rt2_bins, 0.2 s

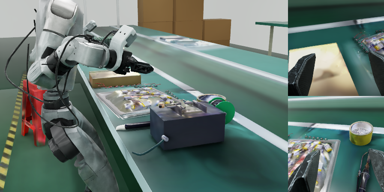R 192 -271 171, 89 37 -28, 34 -93 -15, 60. L 178 239 160, 89 -34 -31, -33 -94 9, 61. Camera -52 -1109 337, 27 92 -28, 96 -28 -2

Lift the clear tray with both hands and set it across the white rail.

0 142 138 114 140 144 126 70 131 108 112 124 143 137 69
